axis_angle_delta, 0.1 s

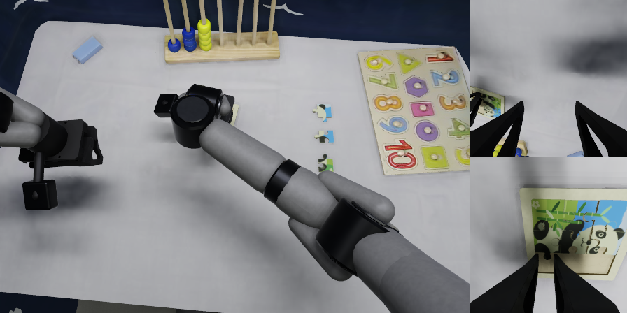R 473 87 15, -3 1 -100, 97 -23 -4, 18. L 381 311 124, -1 -17 -98, 0 98 -17, 60. Camera 163 34 777, 33 1 -94, 1 -100 -1

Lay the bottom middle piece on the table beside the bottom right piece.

right position: 0.0 0.0 0.0; gripper: 1.7
left gripper: 6.0
